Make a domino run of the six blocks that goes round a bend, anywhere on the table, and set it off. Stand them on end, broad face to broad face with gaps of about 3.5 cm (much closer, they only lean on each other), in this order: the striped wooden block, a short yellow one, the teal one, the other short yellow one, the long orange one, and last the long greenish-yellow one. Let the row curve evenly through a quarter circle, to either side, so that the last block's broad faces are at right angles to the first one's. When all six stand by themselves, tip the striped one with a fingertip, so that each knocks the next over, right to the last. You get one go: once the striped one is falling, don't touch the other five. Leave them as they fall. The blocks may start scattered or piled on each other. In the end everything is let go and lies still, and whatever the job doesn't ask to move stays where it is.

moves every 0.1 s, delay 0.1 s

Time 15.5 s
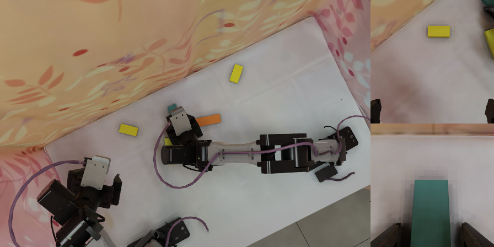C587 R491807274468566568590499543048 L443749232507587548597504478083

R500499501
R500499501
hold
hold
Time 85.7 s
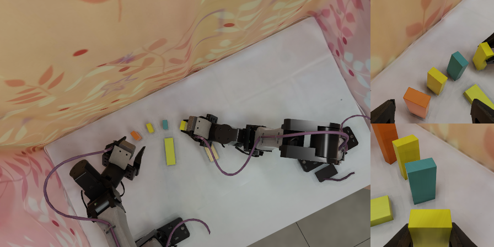C587 R497798266412542522523499597028 L461776253542553574589494454060

R492489498501500510490 L496488504505500504500
R492489498501500508490 L496488504505500504500
R493489498501500507490 L496488504505500504500
R493489498501500506490 L496491504504500503500
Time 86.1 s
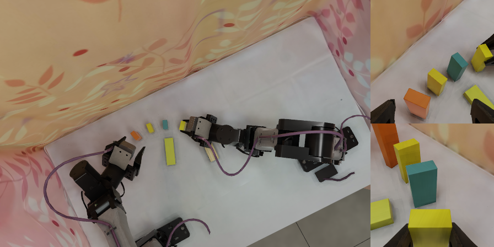C587 R496798266411539522523499597028 L461775253542553574589495454060

R493489498500500506490 L496494504503500503500
R493489498500500506490 L497495504502500502500
R493489498500500506490 L497496503
R494489498501500505490 L498497502
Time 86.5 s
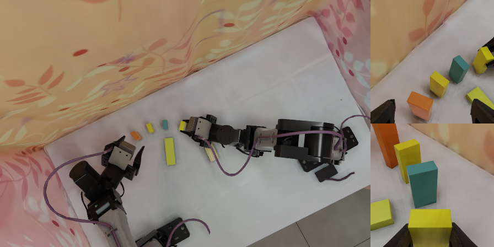C587 R496798266410538522523499597028 L461774253541552575589497454060

R494489499501500505490 L499498501
R495490500500500504490
R496492501500501503490
R497494501
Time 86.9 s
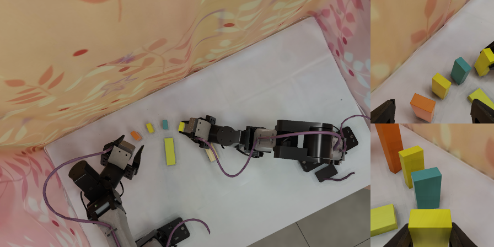C587 R495797265409536522523499597028 L460773254540551576589498454060

R497496501
R497496501
R498497500
R499498500
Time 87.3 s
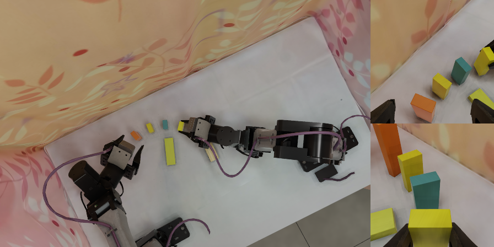C587 R495796266409535522524500597028 L460773254540551576589499454060

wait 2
R500502501
R500505501
R500508501
R500511501
R501511501
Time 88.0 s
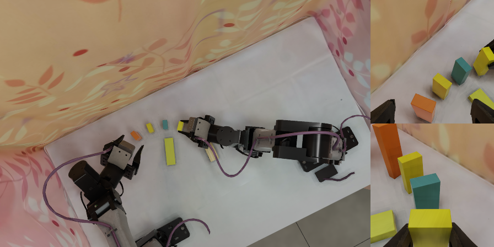C587 R494797266409534522524500597028 L460773254540551576589499454060

R501507501
R500504501
R500503501
R501504501
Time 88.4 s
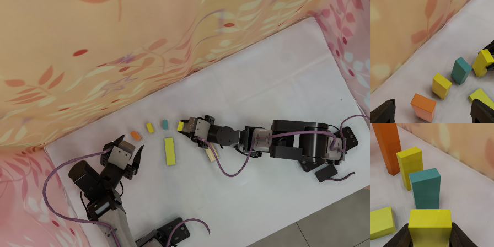C587 R494797266409534522524500597028 L460773254540551576589499454060

R501505501
R501503501
R501502501
hold
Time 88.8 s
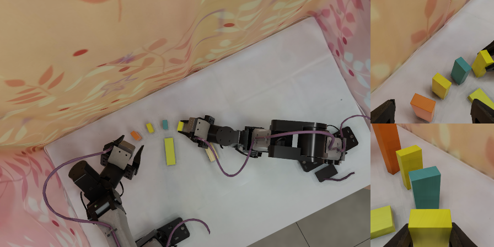C587 R494798266409534522524500597028 L460773254540552576589498454060

hold
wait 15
R501501500500499500533 L508508495500494500500
R501500500500500500533 L517516490499487501500
R500499500500500500522 L525524485494482502500
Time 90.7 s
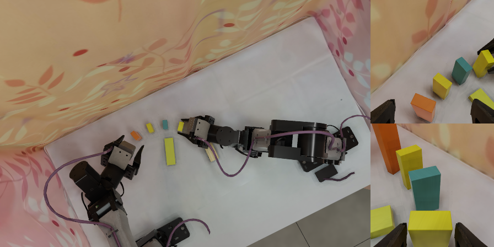C587 R494798266409534522524500597049 L462774253538552577589500455060

R500498500 L523527486489477502500
R504484499499499497500 L516527489486474503500
R508469498499499494500 L514531486484471503500
R507467499499499495500 L503527489487474502500
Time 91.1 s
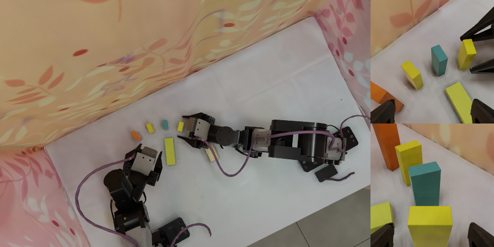C587 R496798265410538522524499597060 L476781247525561575595501468060

R515464497498499492500 L500527487487474501500
R527478495497498484500 L499529486486473501500
R531486495496498482500 L505528485486477500500
R532484495496498484500 L503526484487477500500
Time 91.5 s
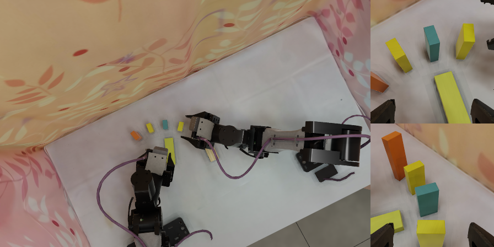C587 R500784265412543521523499597060 L482786244512570570598500482060

R530491496496499484500 L498524485488476500500
R528494496497499485500 L497523486488478501500
R524490496497499489500 L497520488490480501500
R515489498498499493500 L493513492493484501500
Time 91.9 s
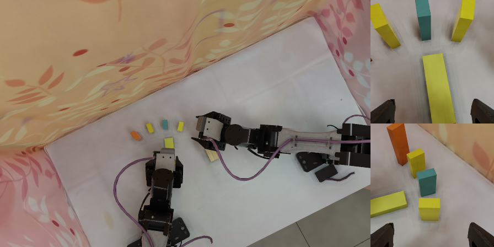C587 R507782264418554519522499598060 L484792241503577564600499495060

R509485499498499496500 L496507496495487500500
R505482499 L498505498496490500500
R503478499 L501506498496492500500
R501476499 L501507497496493500500
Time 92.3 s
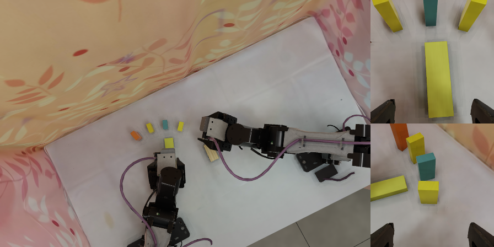C587 R511781263422560518521499598060 L485794239498580559600499504060

R500475500500499503500 L501507497496494501500
R500476500500499503500 L502507497496494501500
R500475500500499503500 L502506497496494501500
R498477500500500504500 L499505498497495501500
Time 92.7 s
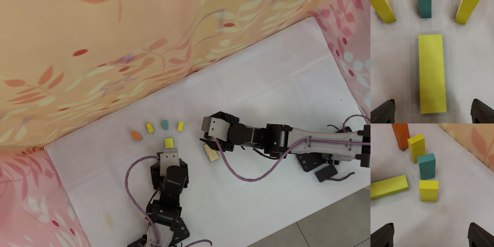C587 R512779263423561517521499598060 L487795238498583556600499506060

R497480500500500504500 L496503499499495501500
R497482500500500504500 L495503499499495501500
R497483500500500504500 L495503499499496501500
R496482500500500504500 L495503499499496502500
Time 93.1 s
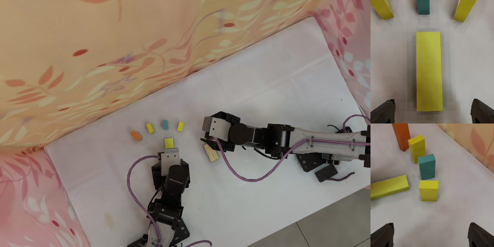C587 R513778263423561517521499598060 L487796238497584555600499508060

R496483500500500504500 L496502500500497502500
R497489500 L497502500
R499497500
hold
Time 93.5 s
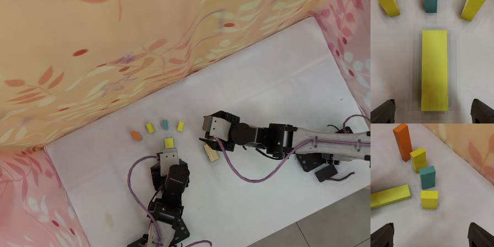C587 R512773263420558517521499598060 L486796238494584554599500511060

hold
hold
L502509501
L502516501500501499500
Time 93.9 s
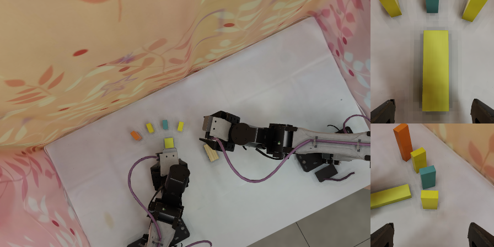C587 R512773263421558517521499598060 L486796238494584555599501511060

L501516500
L501515500501501499500
L502512503503501498500
L502513503503501498500
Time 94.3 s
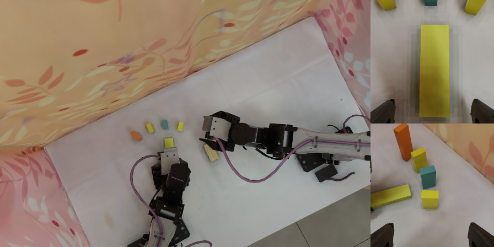C587 R512773263421558517521500598060 L486801238494584554599501511060

L502510502
L502507501
L501507500501501499500
L500510497
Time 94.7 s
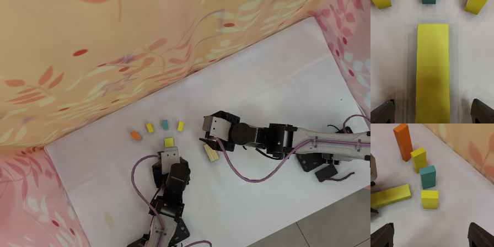C587 R512773263421558517521500598060 L487804239494583556599500511060

L500512495498501500500
L500510495
L500507496
L500505497
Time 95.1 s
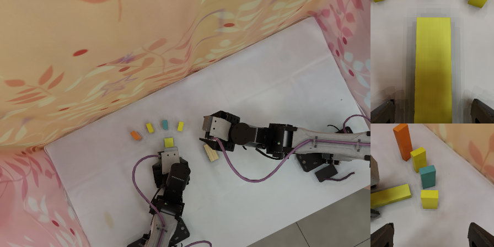C587 R512773263421558517521500598060 L487806239494583555599500511060

L500504497
L500504496
L500504495
L500504495
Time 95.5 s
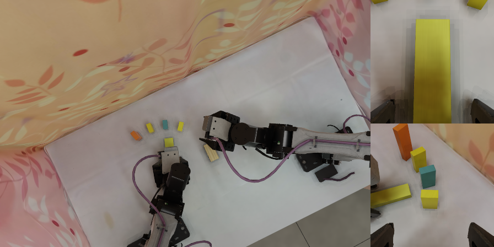C587 R512774263421559517521500598060 L487806239494583555599500511060

L500504496
L500502498
hold
hold
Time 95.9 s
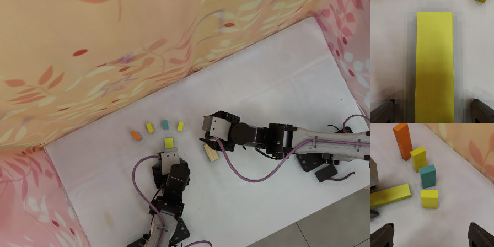C587 R512774263421559517521500598060 L486807238494583555599500511060

hold
hold
hold
hold
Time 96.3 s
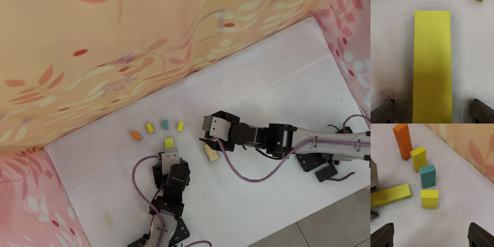C587 R512774263421559517521500598060 L487807238495584555600500510060

R502503496500495500500 L500500500500501500460
R502506493500491500500 L500500500500500500460
R503506493500491500500 L500500500500500500473
R504508490501485500500 L500500500500500500488
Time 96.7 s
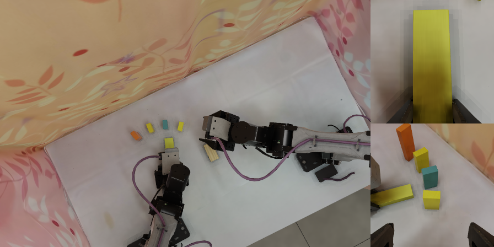C587 R512774262420558513517501599060 L487807238495584555600500509028

R504507488501481500500 L500500500500500500489
R503506490501483500500 L500500500500500500489
R503506487501481500500
R504508484501478499500
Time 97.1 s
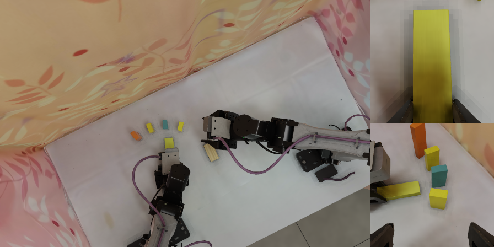C587 R512774261418558504505501600060 L487807238495584555600500509028

R505509487501479499500
R505509490501480499500
R504507491501485499500
R503504492500489499500
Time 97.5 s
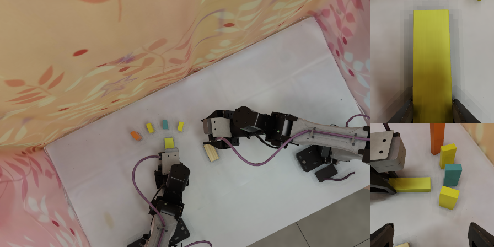C587 R513777260419558489488501599060 L487807238495584555600500509028

R502502492500493499500
R502501494500495499500
R501500496501497499500
R501501496
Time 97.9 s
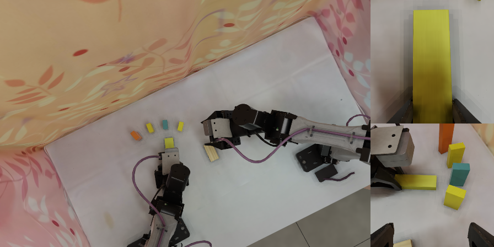C587 R513777259420558486483501599060 L487807238495584555600500509028

R501500497
R500499498
hold
hold
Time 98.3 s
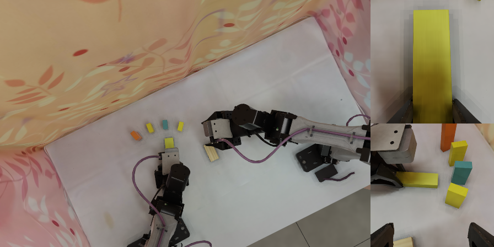C587 R513777259420559485482501598060 L487807238495584555600500509028

R501501497500494501500
R502503495499488501500 L499500500
R503505491499482501500 L496487494500497500490
R504506489500478500500 L493474487500494500490
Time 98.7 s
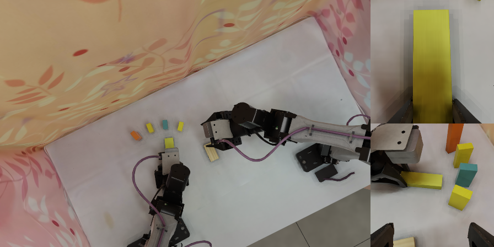C587 R513778258421558480476501597060 L487807238495584554600500509028

R506507485500475501500 L490473486500486500490
R508507482500474501500 L488479487499478501490
R511509482499475500500 L486491487496472502490
R512510483499475499500 L483493487496468502490
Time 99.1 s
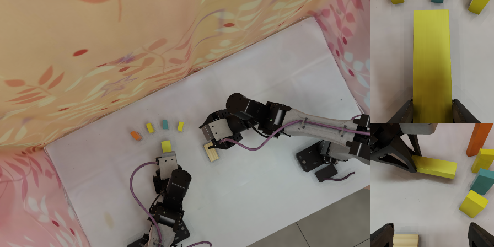C587 R514779255428558462453500588060 L486800234490583554598498521028

R511510485498476499500 L481492490496467501490
R512510486498477499500 L480490491495466500490
R514512486498478498500 L481490491492468498490
R516512485499479496500 L483490490490470496490
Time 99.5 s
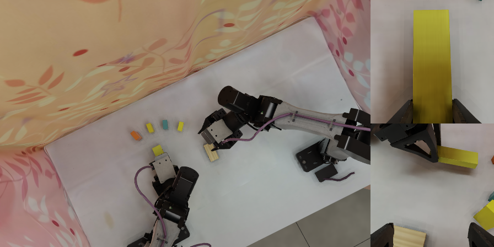C587 R515782252438558447435499576060 L483798232477587544588499548028

R516513487501480494500 L484492489488471494490
R516513488503481492500 L486494486486473492490
R516513489505482490500 L489495485485474489490
R517513488506482488500 L492495485484476487490
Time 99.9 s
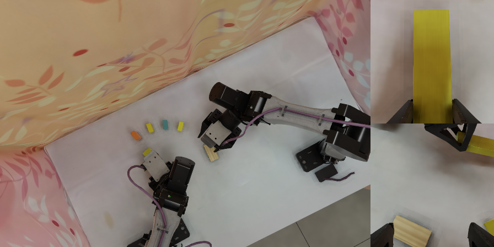C587 R515783251448561441424498565060 L479796232474591531574499567028

R517514489508483487500 L493494487485477487490
R518516488509483487500 L494493488486477486490
R520517490510484487500 L494493489488477486490
R520517491511484487500 L494492490488477486490
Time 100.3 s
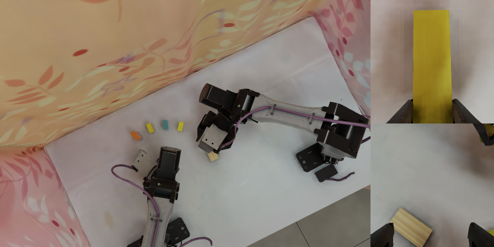C587 R515784249461569439414496551060 L476794232481597515556498582028

R519516492512484487500 L495492491489478485490
R518515493512484488500 L495492492490478485490
R518515493513484488500 L495492493491477484490
R519516494513485488500 L495492494491477484490
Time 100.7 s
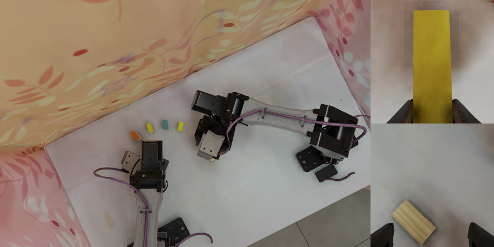C587 R515786248473578443407495537060 L472793232493600506536497593028

R519515495513485488500 L495491495492477483490
R519515495513485489500 L496491496493478483490
R518514497514485490500 L496491496494478482490
R518514497514484490500 L497491497494478482490
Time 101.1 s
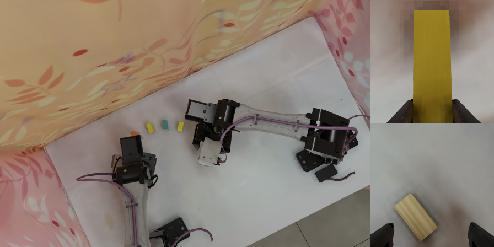C587 R516788246484585450403495522060 L468791233508600503514496599028

R518513497514484491500 L497490499495477481490
R518513498514484491500 L498490500496477481490
R518513498515485492500 L498490501498477481490
R517513499515485492500 L498490502499477481490
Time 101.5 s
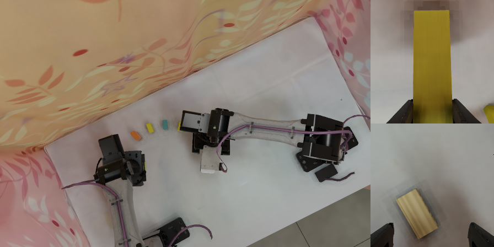C587 R516790244493592462400494504060 L464790235524597507489496599028

R516512499515485493500 L498490504500477481490
R515512500515485493500 L498489506501477480490
R515511501515485494500 L497489507502477480490
R515511502516485495500 L497489509503477481490
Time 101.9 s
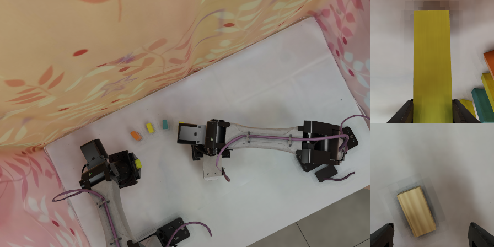C587 R516791243497596472401494490060 L461789237535593515469496595028

R515510502516485496500 L496489511505477481490
R514510503516484496500 L496490512506477482490
R513510503516485498500 L496491512507476482490
R512509504517485499500 L497493511507476481490
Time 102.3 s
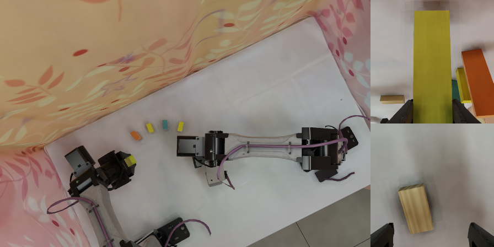C587 R517793241499599487404495472060 L456786240542585533446495584028

R512509505518487500500 L497492511509476481490
R511506505519489502500 L496490513511476482490
R510503506520493504500 L495488514513477484490
R509499507521496506500 L495485516515478485490
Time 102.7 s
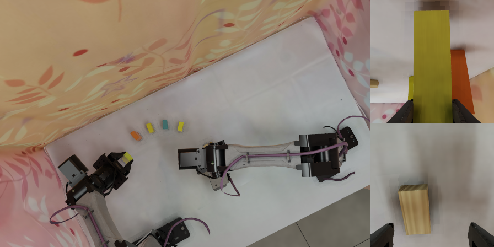C587 R518796240497600501408498460060 L454787242544575549428497569028

R508498506520498507500 L494485515517481485490
R509498505520500506500 L495487514518483484490
R510499506517501505500 L496492512513489487490
R510499507514502503500 L498493512509494490490
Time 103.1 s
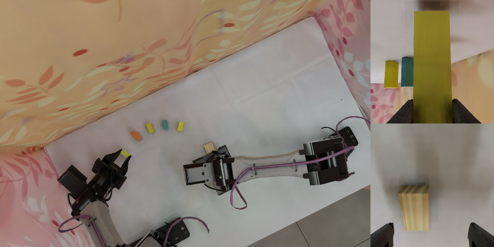C587 R518797239490598515410498456060 L452787245542564565417497556027

R510498508511503502500 L498494511506498493490
R510497507509503502500 L499500508503499493490
R511498505509502501500 L501503506501499493490
R512498504508501500500 L501503505500499493490
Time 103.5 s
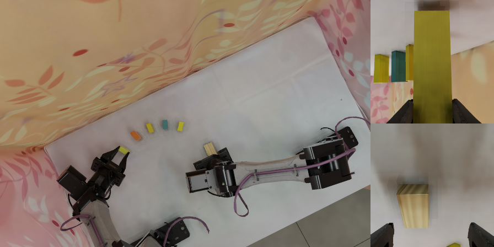C587 R518797239487597522410498456060 L451788247542559569416496554027

R511498505507501500500 L501499504500499494490
R512498507506501499500 L503498503500499494490
R512498507505502499500 L503496502500499494490
R511497507504502499500 L503496502500500494490
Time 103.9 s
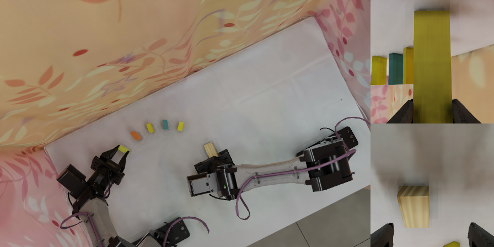C587 R518797238486596525410498456060 L450789248542558570416497553027

R511497506504501499500 L504497501500500494490
R510497505503501499500 L504496501500500494490
R507498503503501499500 L503496501500500495490
R505500502 L502496501500500496490
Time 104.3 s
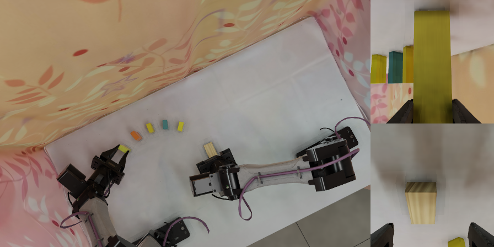C587 R520797240485595528410499457060 L450789248543557570416498554027

R504501501 L501498501
R503502501 L501499500
R503502501
R502502500
